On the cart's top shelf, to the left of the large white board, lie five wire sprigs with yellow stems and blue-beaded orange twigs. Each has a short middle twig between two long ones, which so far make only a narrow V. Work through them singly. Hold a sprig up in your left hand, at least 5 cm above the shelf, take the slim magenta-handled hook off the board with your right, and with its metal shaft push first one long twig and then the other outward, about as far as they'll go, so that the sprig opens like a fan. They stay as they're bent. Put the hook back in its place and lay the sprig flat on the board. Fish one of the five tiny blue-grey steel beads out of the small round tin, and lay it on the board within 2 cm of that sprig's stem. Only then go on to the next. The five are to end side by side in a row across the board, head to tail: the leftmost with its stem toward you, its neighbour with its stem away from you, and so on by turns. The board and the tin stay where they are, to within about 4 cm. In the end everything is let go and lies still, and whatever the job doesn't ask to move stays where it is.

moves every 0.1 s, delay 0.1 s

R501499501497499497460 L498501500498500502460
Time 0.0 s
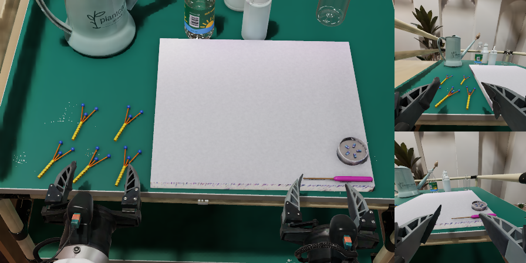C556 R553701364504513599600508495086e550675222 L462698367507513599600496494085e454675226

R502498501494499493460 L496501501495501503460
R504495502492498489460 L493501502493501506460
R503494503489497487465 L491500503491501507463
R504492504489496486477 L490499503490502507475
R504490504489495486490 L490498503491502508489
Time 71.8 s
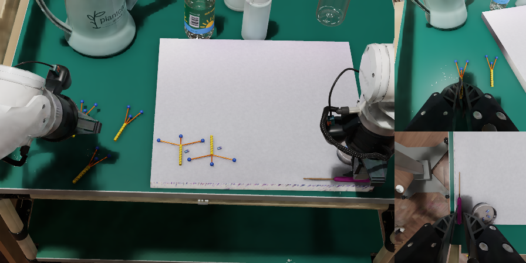C556 R566707370500600500501500600018e592614300 L447709395518586547596495474004e410615300

R499505500 L503481502501497493496
R500504500 L503483501501497494496
R500504500 L502484502501498495496
R499504500 L502487502500498496496
R499504499 L502489502500498496496
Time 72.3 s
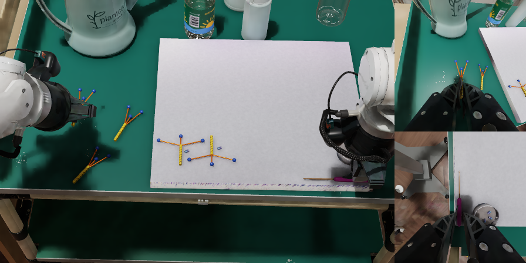C556 R567709370500600500501500600018e592615300 L448701395525584549596483479004e406613297

R499503500 L502489502501499496496
R499503500 L502490502501499496496
R499503500 L502489502500499497496
R499503499 L502491502
R500503500 L501494502
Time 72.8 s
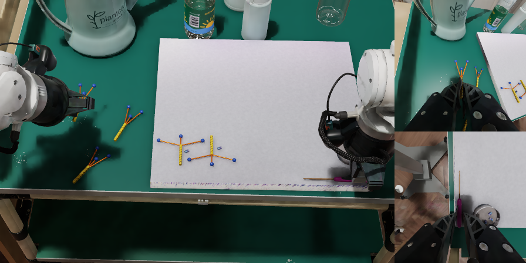C556 R566710370500600500501500600018e591616300 L449697395528583549596479480004e405612296

L500497501
L500497501
L500497502
L500498501
hold
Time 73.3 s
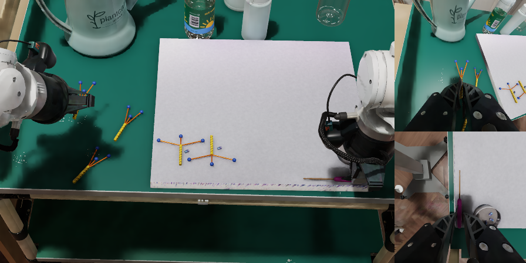C556 R566710370500600500501500600018e591616300 L449697396528583549596479480004e405612296

hold
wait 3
R500500500500500500482 L508498499500499497496
R500500500500500500482 L517496498500498496496
R500500500500500500493 L527495496500498495496
R500500500500500500493 L535495494499498494496
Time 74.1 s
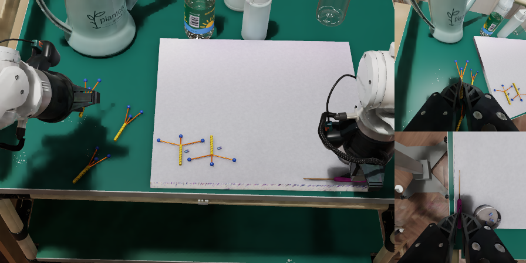C556 R566710370500600500501500600008e591616300 L453695395531581550595475483004e405612296

R500500500500500500493 L525498495499500496496
R500493500 L526498496500500496496
R500486500 L530497495500498495496
R500487501 L526498495499500496496
R496489505504502506493 L525497495499500496496
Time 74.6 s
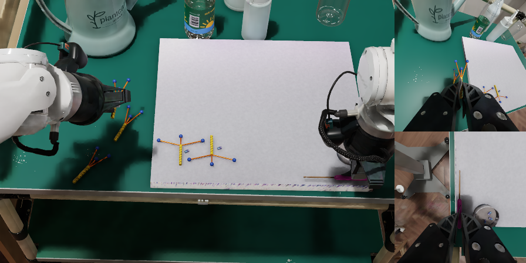C556 R566708369500600500501500600008e592615300 L467692393536579550593466486004e406612297

R491488508508503511493 L530496495499498495496
R495491506506503508493 L526497495499500496496
R486493511506502509493 L526498495499500496496
R477492520509503512493 L530497495499498495496
R485494514506502508493 L526498494499500496496
